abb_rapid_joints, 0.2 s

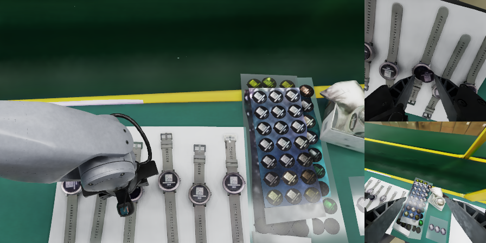R joints -30 19 35 -135 118 50 -20, 356 -294 338, 56 16 -81, 27 -96 0, 82. L joints -9 -59 54 -112 7 6 -40, 291 130 36, 1 -3 -100, -27 96 -3, 41. Camera 108 23 847, 37 -2 -93, -5 -100 0
T_ROB_R: MoveAbsJ [-29.5,19.3,34.6,-134.8,117.6,50.4,-19.8], vmax, fine, tool0;
T_ROB_R: g_MoveTo 82.1;
T_ROB_L: MoveAbsJ [-8.8,-58.9,54.0,-112.4,7.4,5.7,-39.5], vmax, fine, tool0;
T_ROB_L: g_MoveTo 40.6;

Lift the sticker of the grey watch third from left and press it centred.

T_ROB_L: MoveAbsJ [-9.0,-58.2,54.6,-112.5,7.9,5.3,-39.2], vmax, fine, tool0;
T_ROB_L: g_MoveTo 39.8;
